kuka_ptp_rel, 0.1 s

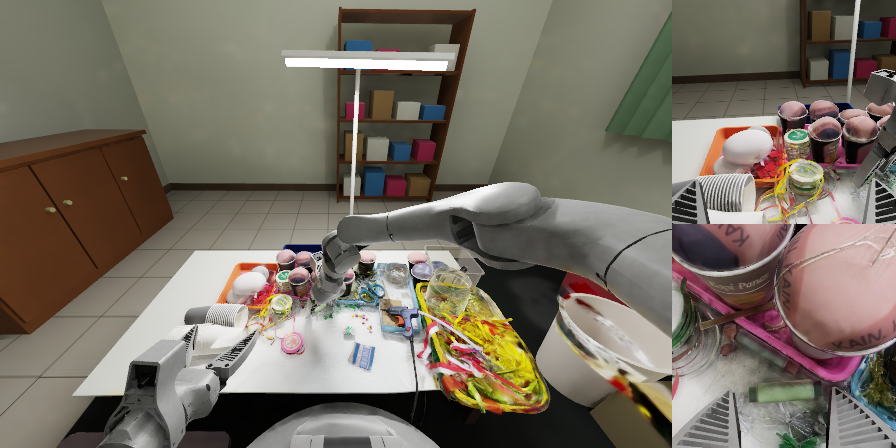R joints 36 -7 -116 -66 130 -37 -31, 577 75 29, 29 18 -94, 52 -86 0, 69. L joints 125 -16 -7 -163 6 17 -20, 339 257 226, 93 -2 -36, -3 -100 -3, 119. Base. Camera 34 25 673, 86 0 -50, 1 -100 1

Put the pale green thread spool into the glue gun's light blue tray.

R: PTP_REL {A1 -0.28, A2 0.39, A3 -0.10, A4 0.74, A5 -0.21, A6 -0.11, A7 0.40}
R: GRIP(70.9)
